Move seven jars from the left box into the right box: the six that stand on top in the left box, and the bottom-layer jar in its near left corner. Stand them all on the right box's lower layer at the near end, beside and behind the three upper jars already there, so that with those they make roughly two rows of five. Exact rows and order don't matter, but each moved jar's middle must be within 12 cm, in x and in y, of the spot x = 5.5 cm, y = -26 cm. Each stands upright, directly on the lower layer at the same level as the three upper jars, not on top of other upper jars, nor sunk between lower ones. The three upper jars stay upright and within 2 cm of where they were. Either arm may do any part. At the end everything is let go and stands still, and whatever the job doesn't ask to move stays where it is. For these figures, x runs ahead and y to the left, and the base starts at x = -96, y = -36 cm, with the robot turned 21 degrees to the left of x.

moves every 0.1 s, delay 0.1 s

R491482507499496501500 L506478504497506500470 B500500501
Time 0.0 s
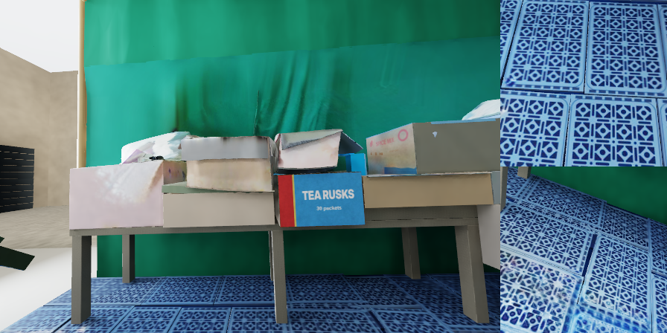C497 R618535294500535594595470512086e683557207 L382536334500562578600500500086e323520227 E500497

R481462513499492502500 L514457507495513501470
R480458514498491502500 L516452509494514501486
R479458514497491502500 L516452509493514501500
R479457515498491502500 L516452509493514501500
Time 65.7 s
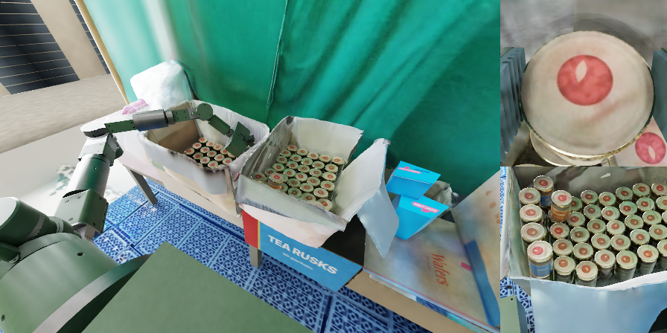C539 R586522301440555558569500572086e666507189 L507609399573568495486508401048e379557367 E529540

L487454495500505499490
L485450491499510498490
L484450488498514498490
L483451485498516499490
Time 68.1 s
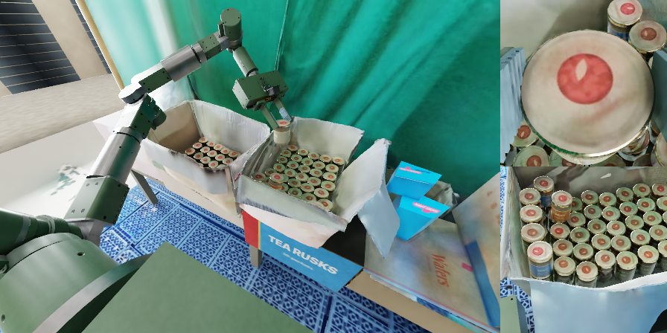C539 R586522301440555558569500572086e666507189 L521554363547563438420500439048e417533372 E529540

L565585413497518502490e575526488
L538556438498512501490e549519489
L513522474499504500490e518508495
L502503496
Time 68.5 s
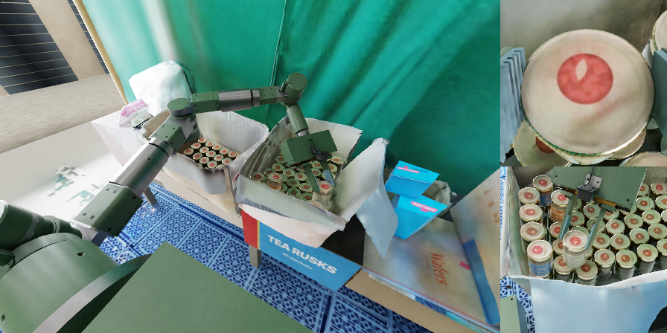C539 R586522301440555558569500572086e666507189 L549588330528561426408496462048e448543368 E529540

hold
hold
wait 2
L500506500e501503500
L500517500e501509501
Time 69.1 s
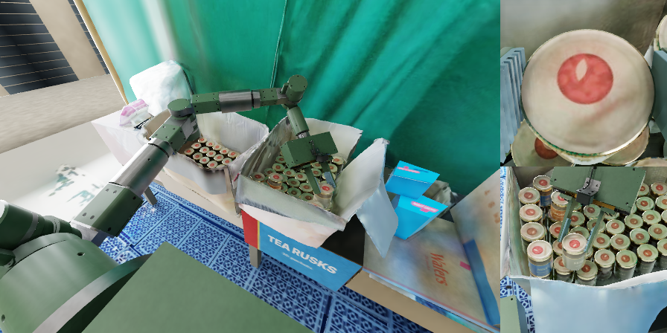C539 R586522301440555558569500572086e666507189 L550589330529561426408497462048e448544368 E529540

L500518500e500510501
L499509500e501505500
L499502500
hold
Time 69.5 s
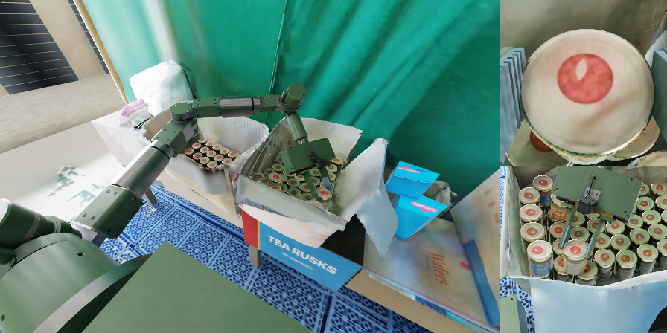C539 R586522301440555558569500572086e666507189 L550594330529560426408497462048e448546369 E529540

hold
hold
L500500500500500500514
L500500500500500500509
L498490503e500508501
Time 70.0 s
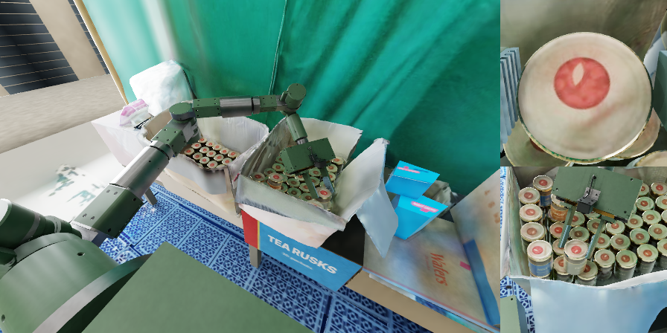C539 R586522301440555558569500572086e666507189 L550594330529560426408497462056e447546369 E529540

L496479506e498506501
L492471512502502500500
L488466516503503501500
L478466522505503501500
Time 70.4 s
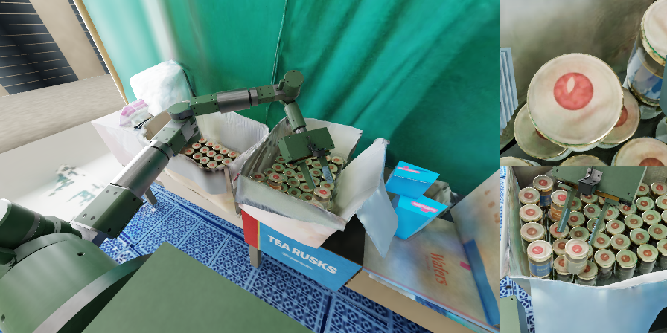C539 R586522301440555558569500572086e666507189 L548587333528561426407497463058e447546369 E529540

L468469528506505501500e486487503
L461470524506505501500e480490504
L457472518506504501500
L456471515507505500500
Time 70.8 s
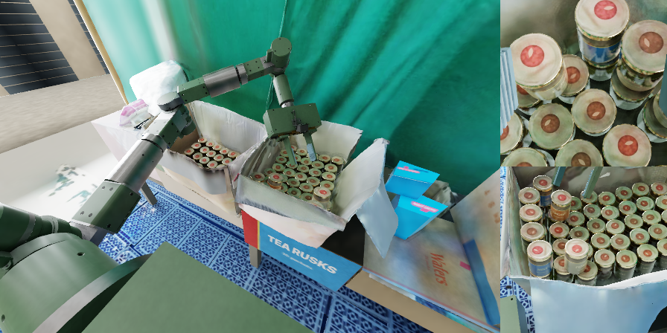C539 R586522301440555558569500572086e666507189 L532571343521568430405498470058e440538370 E529540

L456470514507505500500
L455469513506504500500
L456469513506504500500
L456469513507505500500
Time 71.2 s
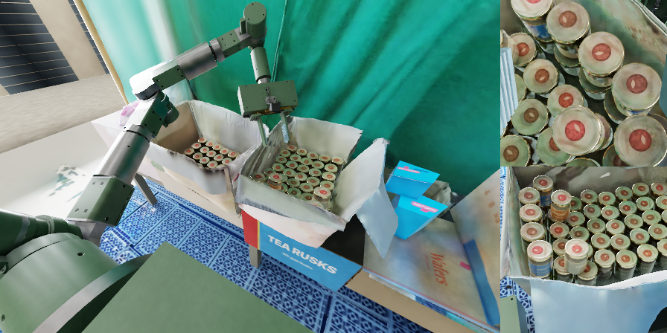C539 R586522301440555558569500572086e666507189 L513558349516575435403500476058e427530370 E529540

L455470513507505500500e477486498
L455470513506505500500e477487497
L456470513506505500500
L456469513506504499500
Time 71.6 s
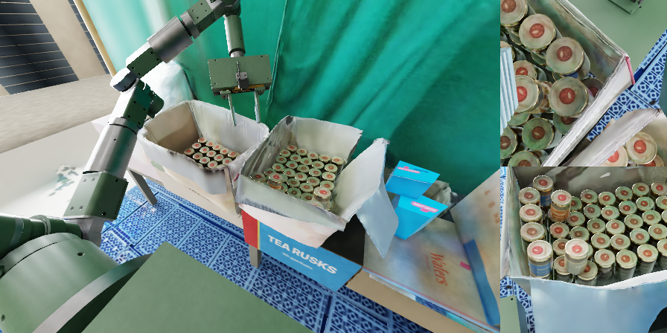C539 R586522301440555558569500572086e666507189 L495547353511580441401501484058e418524369 E529540

L456469513506504499500
L458471512506504499500
L461473511506504499500e478477488
L478485506504502500500e487483491
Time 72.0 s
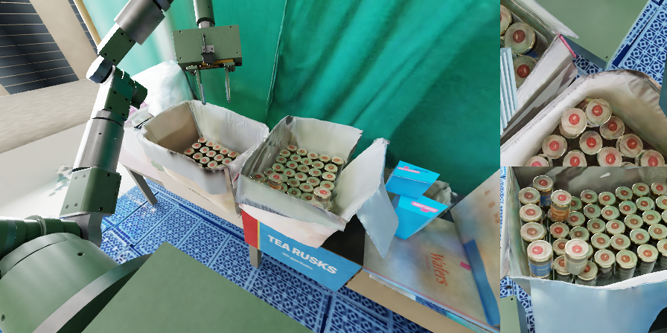C539 R586522301440555558569500572086e666507189 L474533359507586449400504492058e408517366 E529540

L495495501
hold
hold
hold
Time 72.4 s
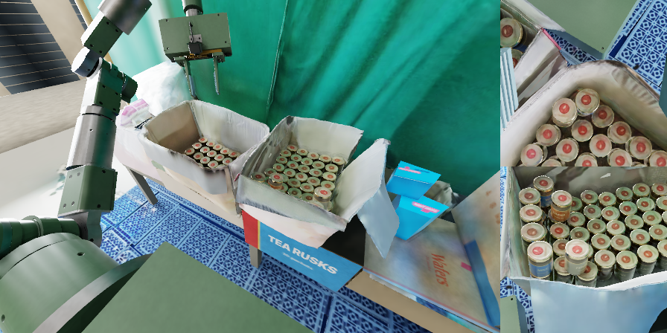C539 R586522301440555558569500572086e666507189 L470529360507587451400505493058e405513364 E529540

L502508502e499504502
L508531508500498500500e495514506
L512560513500497501500e489526510
L512585514500497501500e484536512
L508601511e480542511
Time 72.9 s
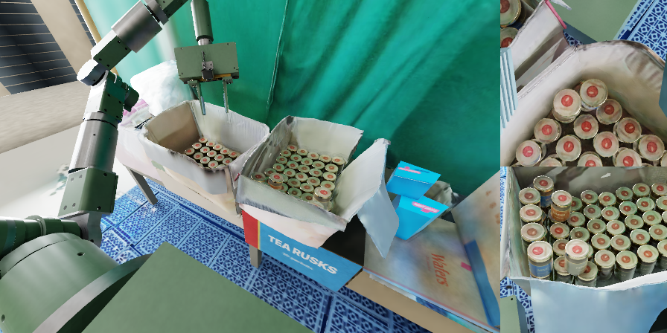C539 R586522301440555558569500572086e666507189 L474548363508587452401504491058e402521367 E529540

L502609503e478544509
L495606493499501501500e478543506
L490593486499503500500e480537503
L490571484e483528500
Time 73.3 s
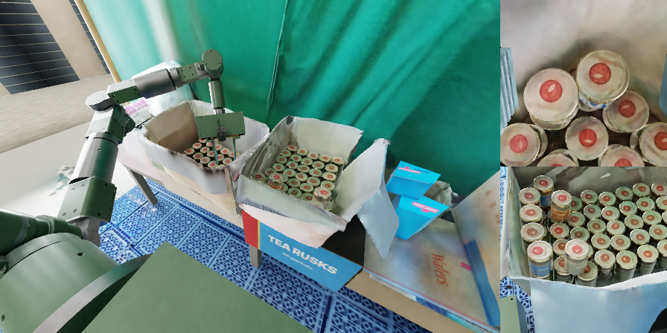C539 R586522301440555558569500572086e666507189 L475593363507587452400503491058e393538370 E529540

L493542488499501500500e490517500
L497515495e497507500
L499502499
hold
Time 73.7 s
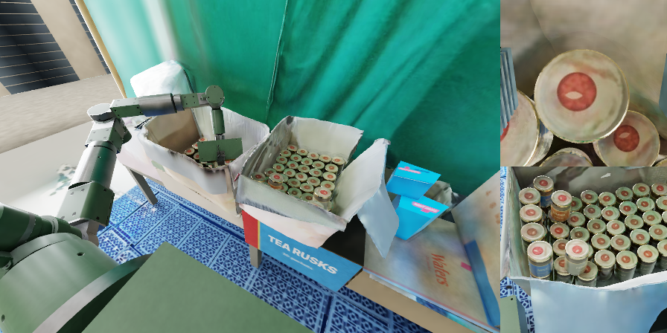C539 R586522301440555558569500572086e666507189 L472609359506586450400503493058e389545370 E529540

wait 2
L500505498e499502500
L500513493e498506500
L500513492e498506500
L500507496e499503500
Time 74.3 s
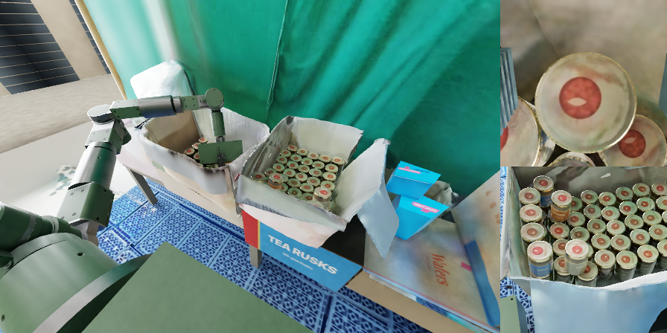C539 R586522301440555558569500572086e666507189 L473612358507587451400504494058e389546370 E529540

hold
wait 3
L500501499
L500503499
L499503499
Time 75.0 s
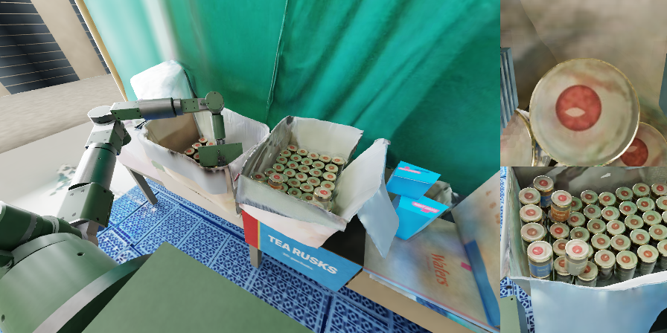C539 R586522301440555558569500572086e666507189 L473613357507587451400504494058e388547370 E529540

L499503499
L500503499
L500504499
L500504499
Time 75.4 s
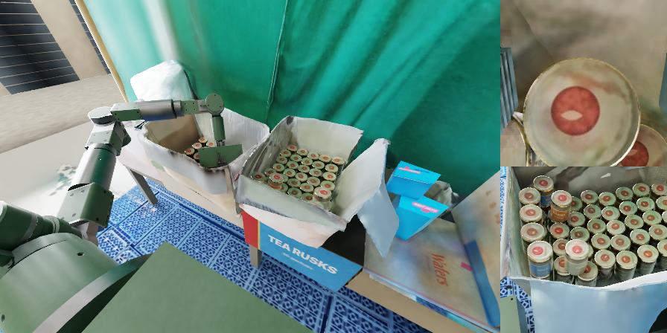C539 R586522301440555558569500572086e666507189 L472614357507587451400504494058e388548370 E529540

L500503499
L500502499
L499502499
L498503499
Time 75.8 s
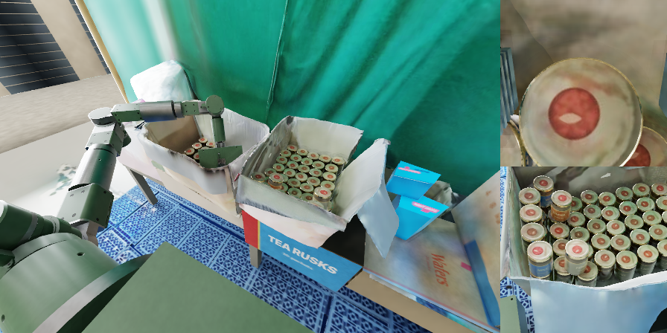C539 R586522301440555558569500572086e666507189 L472616356507587451400504494057e388548370 E529540

L498503499
L498503499
L499502500
hold
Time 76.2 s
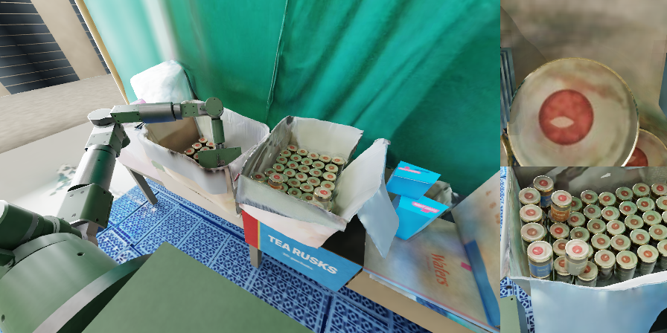C539 R586522301440555558569500572086e666507189 L472617356507587451400504494057e387549370 E529540

hold
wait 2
L500500499500501500460
L500500500500501500460
L500500500500500500460
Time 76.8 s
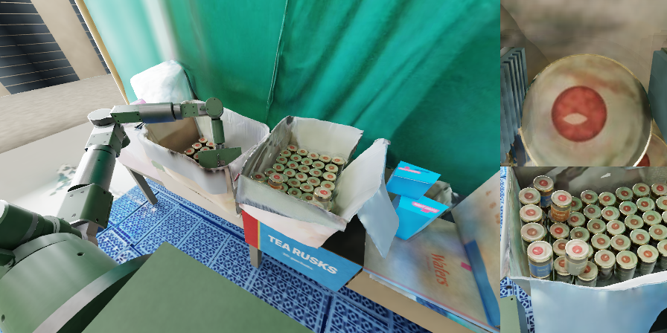C539 R586522301440555558569500572086e666507189 L472617356507587451400505494048e387549370 E529540

L500500500500500500460
L500500500500500500460
L498490503
L496480506
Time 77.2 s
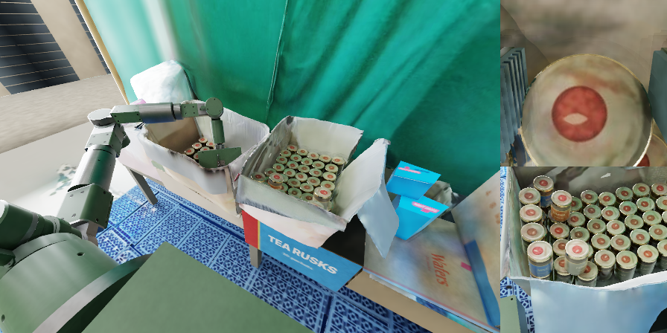C539 R586522301440555558569500572086e666507189 L471617356507587450400504494048e387548369 E529540

L494470509
L493462511
L496455513500494500490
L500449514499489500490
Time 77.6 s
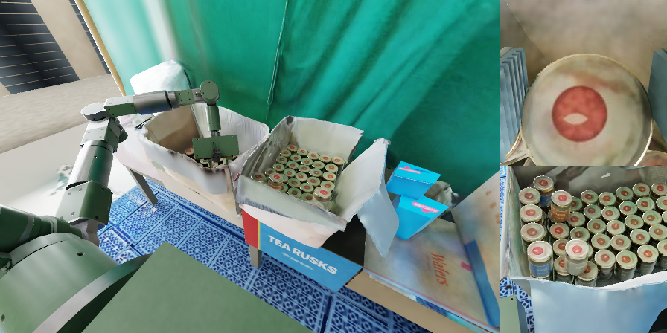C539 R586522301440555558569500572086e666507189 L469603360507586450400503492048e386543369 E529540

L511450513499486501490
L522452511499483501490
L527453509499483501490
L529453508499483501490
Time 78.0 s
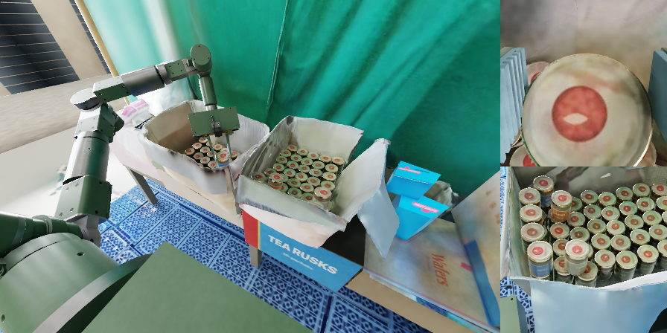C539 R586522301440555558569500572086e666507189 L472585365515586451404501472048e387535367 E529540

L530454507499484501490
L529454507499484501490
L533457499498483501490
L536461491498483500490
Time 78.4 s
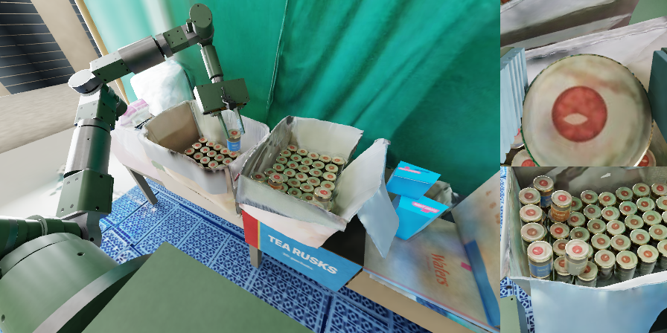C539 R586522301440555558569500572086e666507189 L487563369528585455417498445048e395522366 E529540

L538465483499483500490
L539468478499483500490
L539470477499484500490
L539470477498484500490
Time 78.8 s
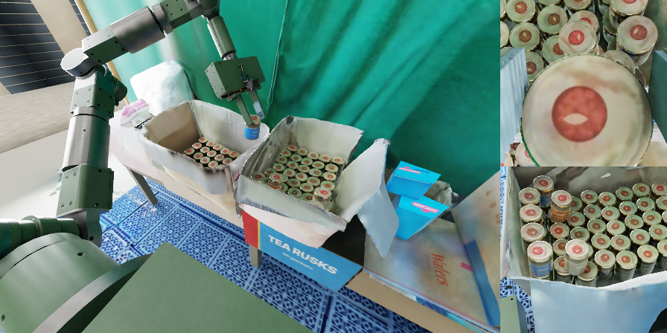C539 R586522301440555558569500572086e666507189 L504548362538584462435496424048e402511363 E529540

L540469477498484500490e520479490
L540469477499483500490e521478489
L539470476499484500490
L539470476499484499490
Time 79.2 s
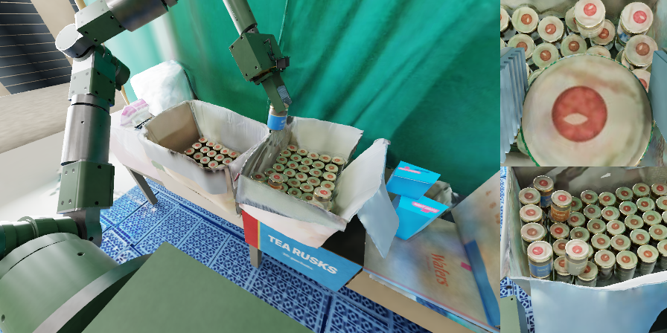C539 R586522301440555558569500572086e666507189 L519537353546583470455493411048e409503359 E529540

L537472478499484499490
L534473480499486500490
L519485488499492500490e515489490
L505496496e504501501
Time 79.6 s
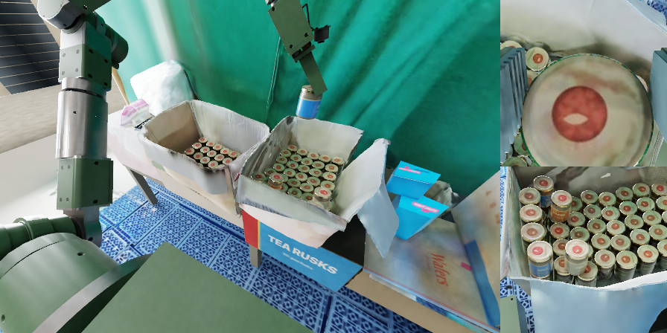C539 R586522301440555558569500572086e666507189 L537524343553582480478491403048e419490350 E529540

hold
hold
hold
hold
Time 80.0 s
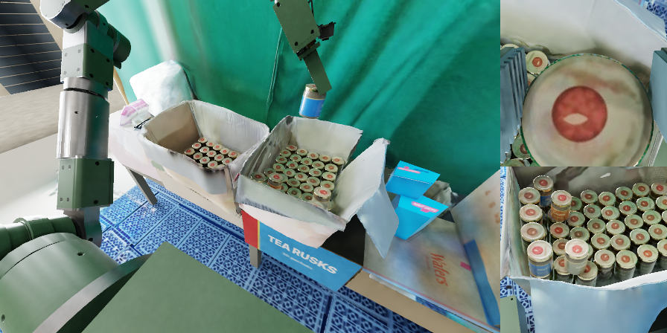C539 R586522301440555558569500572086e666507189 L537523343553583481479491403048e420491350 E529540

L502509504e499503503
L506534512502498500490e498511509
L508565519503496501490e496520517
L506588519502497501490e496528521
L501600511e495532523
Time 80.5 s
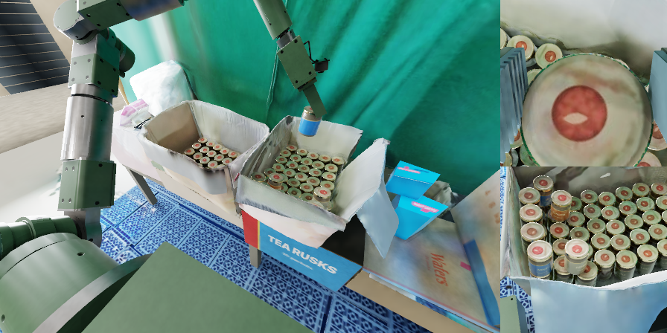C539 R586522301440555558569500572086e666507189 L540543349554583485482494402048e419496354 E529540

L495599498499501500490e494534522
L490588486498503500490e495532519
L488567481497504499490e495526514
L491539485498503499490e496516508
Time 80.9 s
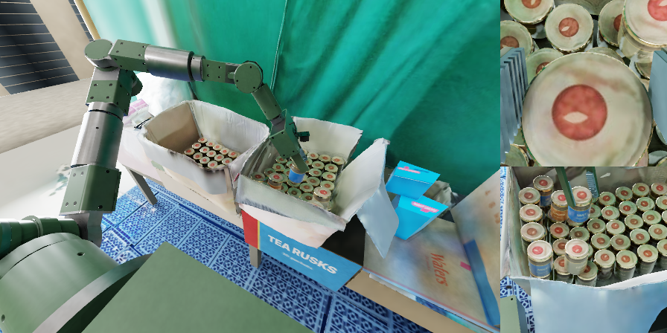C539 R586522301440555558569500572086e666507189 L537584347553583483480492402048e417509363 E529540

L497514494e499506503
L500502499
hold
hold
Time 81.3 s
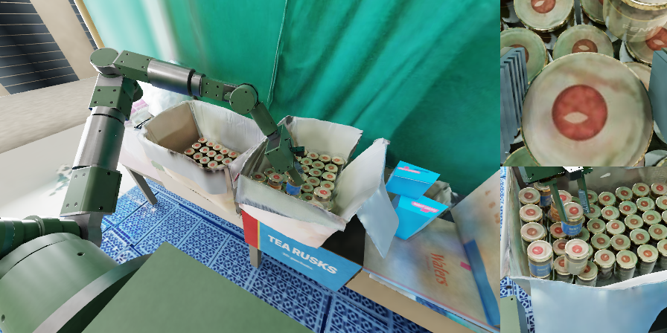C539 R586522301440555558569500572086e666507189 L536590344553583481478491403048e416513365 E529540

hold
L497505501e498502501
L490515502e493506503
L489516502e492507503
L495508501e496503502
hold
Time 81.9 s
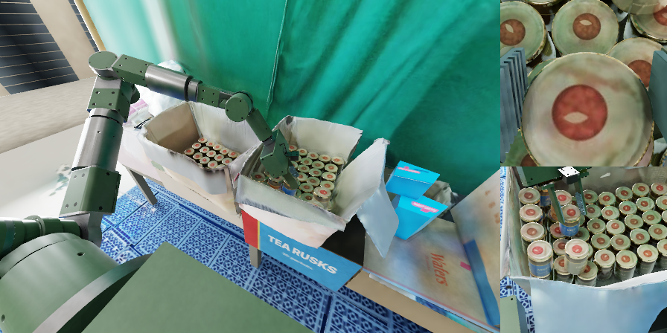C539 R586522301440555558569500572086e666507189 L533595344553583481478492403048e413514365 E529540

hold
hold
hold
L500499500500500500514
L500499500500500500509
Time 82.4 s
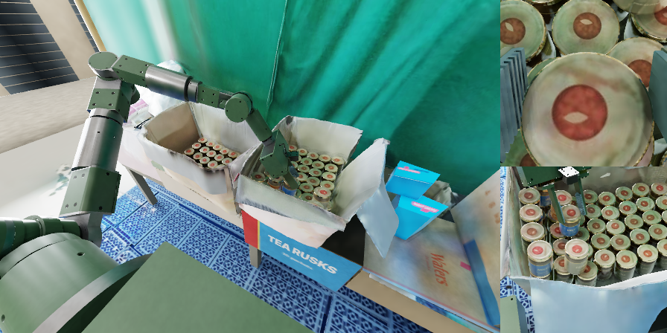C539 R586522301440555558569500572086e666507189 L532595345553582481479491403050e413515365 E529540

L499490501500500500505
L499480503
L491472507
L482467510
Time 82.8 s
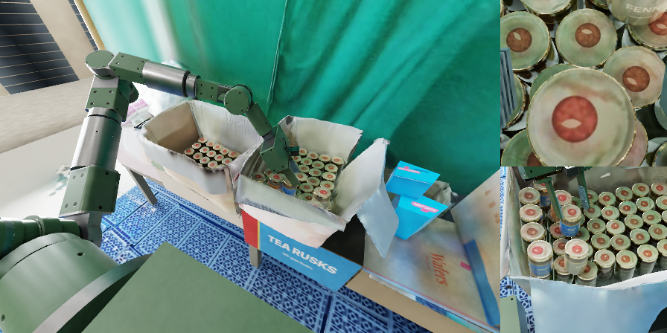C539 R586522301440555558569500572086e666507189 L533591345554582481479491403058e412514365 E529540

L472466514
L464467517
L461467518501502500500
L461467517502505499500
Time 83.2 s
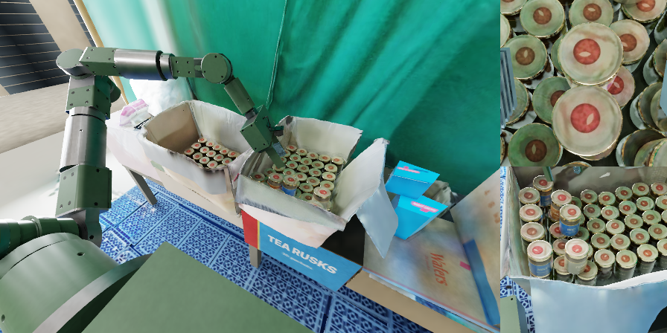C539 R586522301440555558569500572086e666507189 L521577350553582481478491403058e399512363 E529540

L461467517503510497500
L459469518505514496500
L459470518505515496500
L459470518505515496500
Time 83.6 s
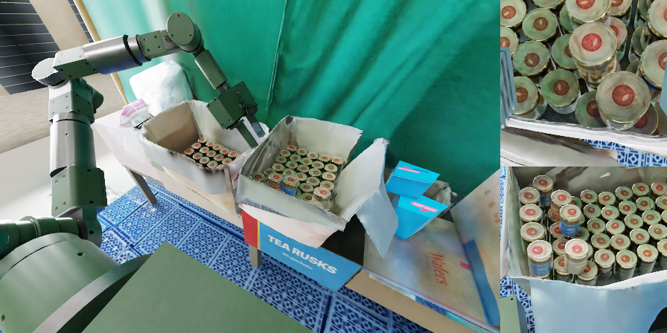C539 R586522301440555558569500572086e666507189 L501562359553582476460499408058e383517360 E529540

L462472517504514496500
L464474515504513496500
L480485508502507498500
L496496502
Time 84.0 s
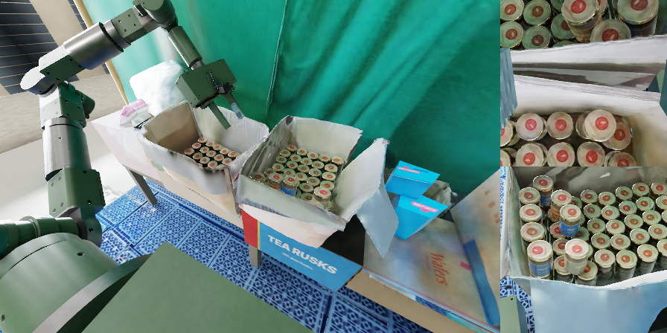C539 R586522301440555558569500572086e666507189 L485551365552580471443508418058e376520358 E529540

hold
hold
hold
L501517504e498508502
L503561513501501500500e493527507
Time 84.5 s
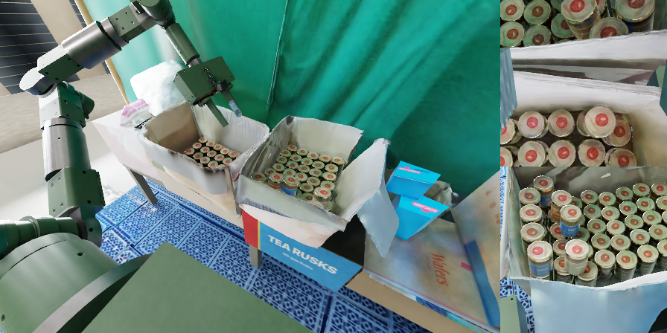C539 R586522301440555558569500572086e666507189 L485551365552580471442508419058e375522358 E529540

L500606515501502499500e487546509
L493626504500504499500e482554505
L488615490500505499500e483548501
L490573487500503499500e487531498
